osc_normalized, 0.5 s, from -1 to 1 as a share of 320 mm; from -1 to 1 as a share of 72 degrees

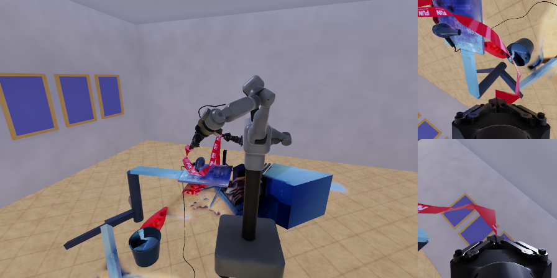R 319 -291 250, 95 17 28, -9 -67 73, 3. L 398 536 402, 52 -48 -71, 6 85 -52, 2. Camera 142 1532 783, 14 -94 -30, -99 -15 0

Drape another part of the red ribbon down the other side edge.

[0.000, 0.000, 0.000, 0.000, 0.000, 0.000, 1.00, -0.089, 0.103, -0.104, 0.077, 0.113, 0.000, 1.00]
